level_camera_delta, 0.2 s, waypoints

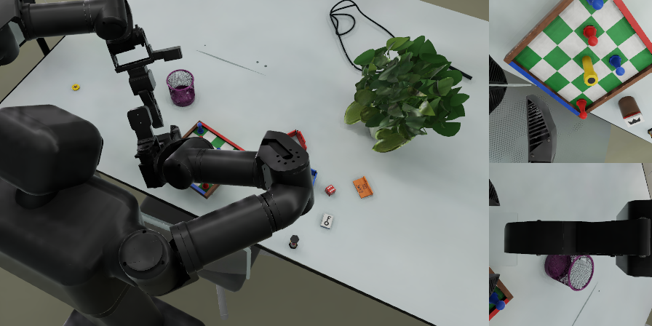R -226 1045 718, -9 60 79, 96 -16 23, 61. L -236 1034 744, 26 79 -56, 9 -59 -80, 1. Camera 1236, 0 86 51, 100 0 0

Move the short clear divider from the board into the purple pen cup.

R501488484500500500501 L500502524505499499499
